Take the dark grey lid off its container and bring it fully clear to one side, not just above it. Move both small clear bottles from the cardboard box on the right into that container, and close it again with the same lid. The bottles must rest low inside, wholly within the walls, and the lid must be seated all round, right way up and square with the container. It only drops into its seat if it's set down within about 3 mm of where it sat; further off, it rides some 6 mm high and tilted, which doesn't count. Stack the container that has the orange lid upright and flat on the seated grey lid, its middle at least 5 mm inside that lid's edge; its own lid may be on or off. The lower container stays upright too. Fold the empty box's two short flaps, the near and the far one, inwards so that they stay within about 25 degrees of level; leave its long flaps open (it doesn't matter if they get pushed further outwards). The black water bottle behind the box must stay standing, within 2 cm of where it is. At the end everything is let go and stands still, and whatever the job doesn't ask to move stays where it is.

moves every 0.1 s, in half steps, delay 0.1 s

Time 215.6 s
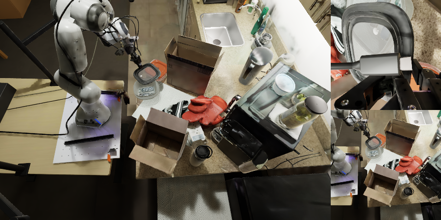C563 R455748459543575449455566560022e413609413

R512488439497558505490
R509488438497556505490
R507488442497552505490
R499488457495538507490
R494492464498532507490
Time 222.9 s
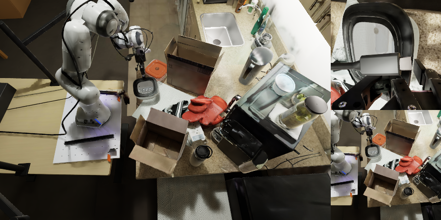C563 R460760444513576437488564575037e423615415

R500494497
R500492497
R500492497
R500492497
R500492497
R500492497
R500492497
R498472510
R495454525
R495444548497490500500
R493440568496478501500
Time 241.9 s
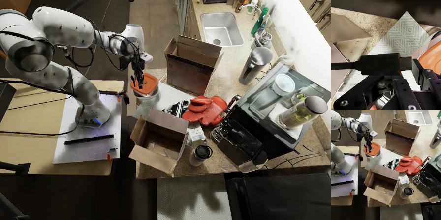C563 R461720396498592460479538590022e385595355

R478502422538546508495
R479502427538546505490
R481502428539546504495
R481502428538546503490
R482502427538546500495
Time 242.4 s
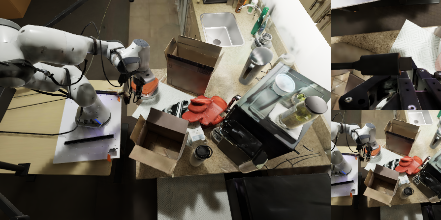C563 R460721378485597480507522597009e375599346

R483502454530532499500
R483500454527526499500
R481500451526524497500
R481502435523524497500
R482500453520518496490
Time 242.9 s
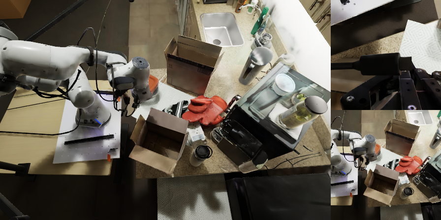C563 R458721363482598498529507595005e364603343

R480500447515512496495
R477500444510506497500
R475502438507502499500
R475500443507502499500
R477500452e466522489
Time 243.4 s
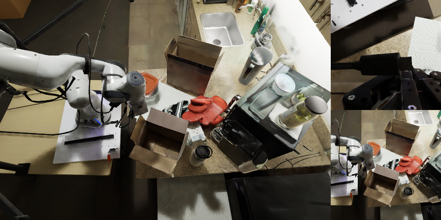C563 R456721351484599504535502594000e358605344

R480498460e469522487
R482496468
R486494473
R488492476
R490492478
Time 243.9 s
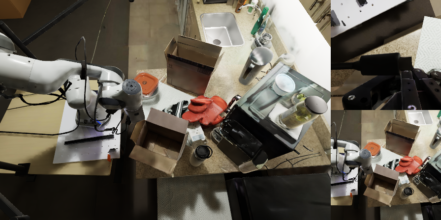C563 R454722344484599505535501594000e354607344

R490492478
R490492478
R491492479
R492494483
R494494489
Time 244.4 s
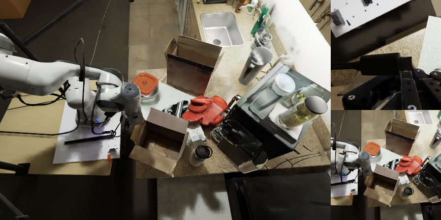C563 R453722341484599505535501594000e353608344

R495494494
R495494497
R495492497
R495492497
R495492497
R495492497
R495492497
R497494497
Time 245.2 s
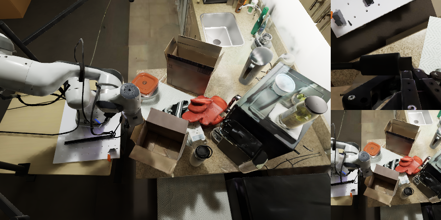C563 R452721340484599505535501594000e353608344

R499496498
hold
hold
hold
hold
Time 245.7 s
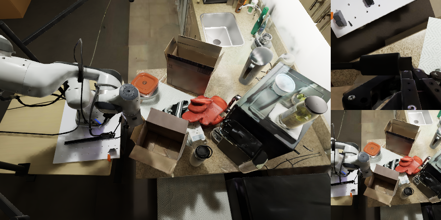C563 R452721340484599506535500594000e352609343

R521500494498498494500
R543498486496498488500
R572498478492500481500
R591500473490500475500
R581502476491500479500
R581514473493502485500
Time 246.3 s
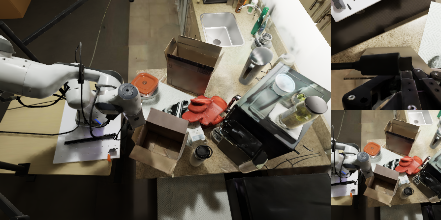C563 R460719336494600503534499594000e353608343

R585522472494502489500
R572522475495502494500
R569528475493502498500
R565530476493502501500
R559530478
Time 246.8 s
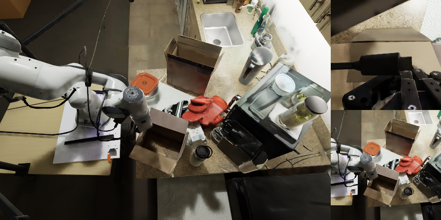C563 R472721332500600502534498594000e363604341

R546534483
R534536491
R525536495
R519532498
R516530500
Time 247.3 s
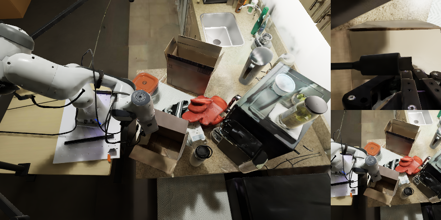C563 R477726330500600500534501594000e374600342

R514528501
R511526504
R509528505
R511524507
R509518508
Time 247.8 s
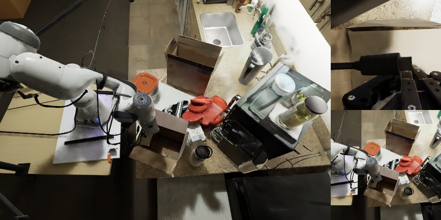C563 R477730329499600499535501594000e378599343

R508514509
R508514509
R508514509
R508514509
R508514509
R508514509
R506514508
R506514508
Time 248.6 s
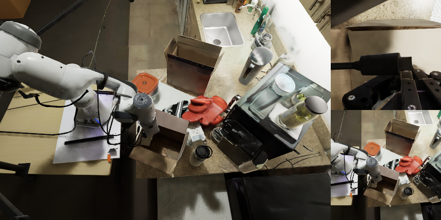C563 R478730329499600499535501594000e379599343

R505514509
R505490509
R505466509
R522432498
R536400484
R556406467
R567424456
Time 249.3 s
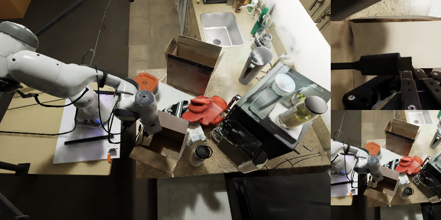C563 R481723328500600499534501594000e378599343

R573446454
R556470467
R561478464
R565480460498498507500
R576476451
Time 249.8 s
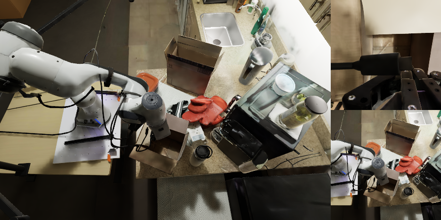C563 R492714320502600501535498594000e383599342

R561480458497500505500
R567478456494500505500
R572476455494500505500
R581474450494500505500
R566476457491500505500e643500652
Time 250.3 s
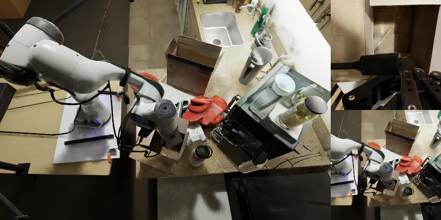C563 R503711314502600505535495594000e399597349

R575474452487498506500e666520680
R583478450482498507500
R588488447485498510500
R563504457489500512500
R567520461492500512500
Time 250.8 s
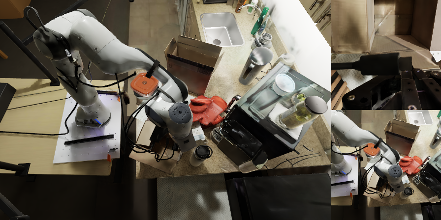C563 R517705307504600503534496594000e421600370

R573528464496500508500
R580528466498500507500
R563556472
R542584482
R524586491
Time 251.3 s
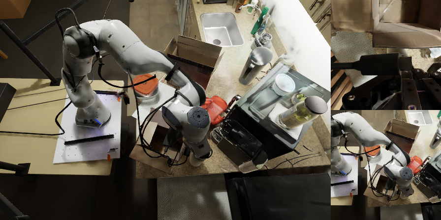C563 R528708301502600500534500594000e437608375

R490578503
R463566512
R463548515e478482495
R443540525e452464492
R427532536
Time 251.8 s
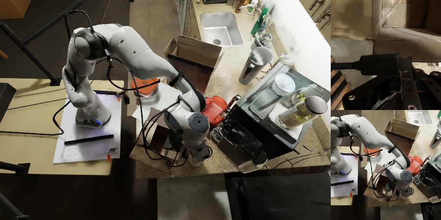C563 R525719301498600498534502594000e442612377

R429522539505500496500
R426526545506502495500
R430528544506502495500
R435530540505502496500
R449536536
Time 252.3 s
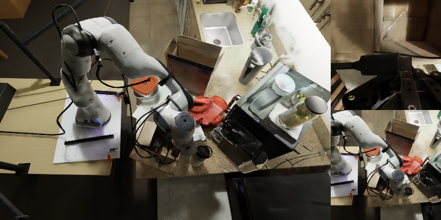C563 R515723304499600499533502594000e434607376

R464538532
R473536524
R481532518
R488530517
R494528515
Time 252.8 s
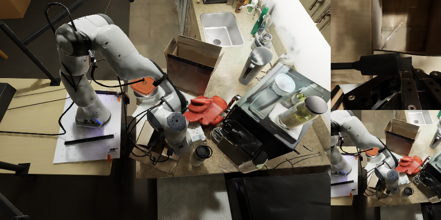C563 R509728307498600499533501594000e431604376

R497530515
R497530513
R498528510
R499524506
R500520503
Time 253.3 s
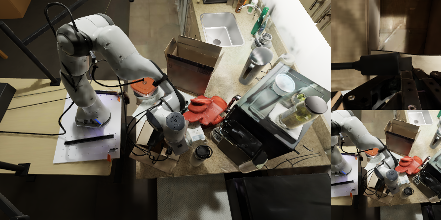C563 R508731308499600500533501594000e431605376

R500518503
R500518503
R500518503
R500518503
R498518501
R498514501
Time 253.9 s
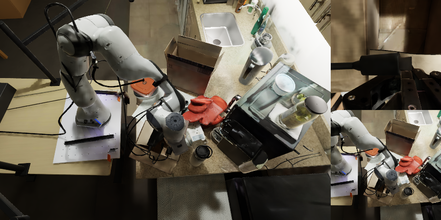C563 R508731308499600500534500594000e432605376

R497512500
R497512503
R497486503
R495462504
R493422511500502500514
R492384522500502500513
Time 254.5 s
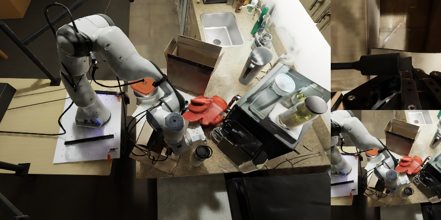C563 R508730307500600499533501594001e429604374

R490368544506502501538
R488394551512504498528
R483396565517504496527
R479392569519504495540e329494324
R480368570515504493536
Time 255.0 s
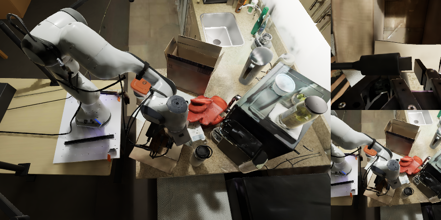C563 R507711311497600494533507594035e410597361

R482356561512504493540
R480358552506506495539
R480402532502506499530
R481446515498506501521
R484480503498504504512
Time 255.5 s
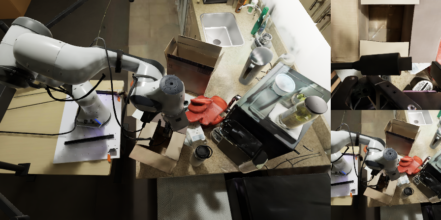C563 R506690322502600501533498595079e390597345

R485496497497504505500
R486500496495504507500
R486500496495504507500
R486500496495504507500
R486500496495504507500
R486500496495504507500
R490498498497504505500
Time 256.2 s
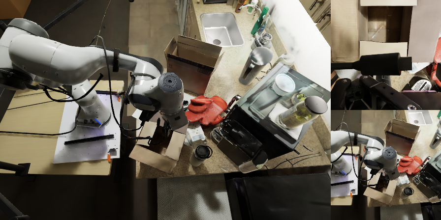C563 R505689322502600501533498594087e388598344

R494496499
R497496500
R500496500
R500496500
R500496500
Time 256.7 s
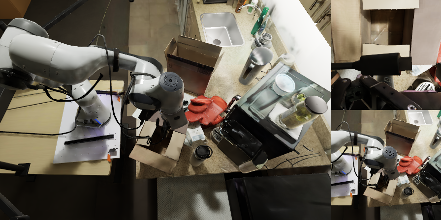C563 R504689322500600500535500594087e388598344

R500496500
R500496500
R500496500
R501496502
R503496500
R503496500
R501496502
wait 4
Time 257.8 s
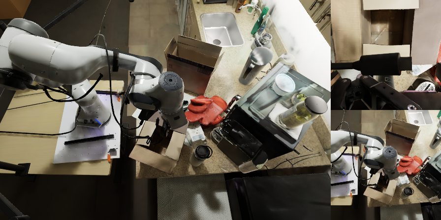C563 R504688322500600500535500594087e388598344

hold
hold
hold
hold
hold
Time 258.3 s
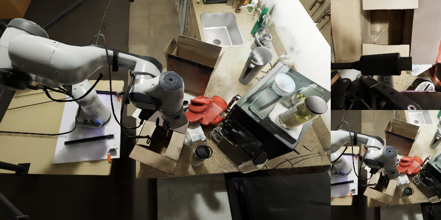C563 R504688322500600500535500594087e388598344

hold
hold
hold
hold
hold
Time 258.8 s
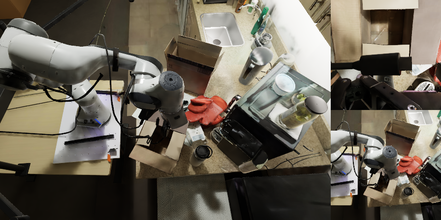C563 R504688322500600500535500594087e388598344

done
